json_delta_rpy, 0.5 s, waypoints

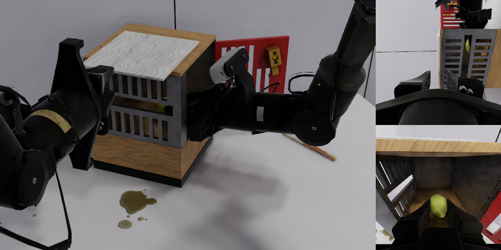R 501 -127 95, 71 68 -17, 69 -72 0, 35. L 411 0 196, 80 -60 -2, -1 1 -100, 26. Camera -233 103 509, 82 -27 -50, -32 -95 0

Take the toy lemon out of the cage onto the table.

{"right": {"position": {"x": -18.5, "y": -16.4, "z": 5.1}, "rotation": {"roll": -0.5, "pitch": 0.2, "yaw": -0.1}, "grip": 0.30}, "left": {"position": {"x": 0.1, "y": 0.1, "z": -0.2}}}
